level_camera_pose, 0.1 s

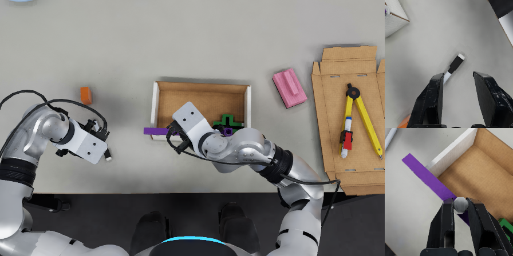R -17 835 243, -46 74 49, 74 1 68, 14. L -212 842 204, 33 94 -5, -49 13 -87, 30. Camera 938, 0 96 28, 100 0 0
R496709311454574549574501568014 L447711301533594495451513413030

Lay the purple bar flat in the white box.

R499706321455573552575500566000 L446711301540591493462510408030
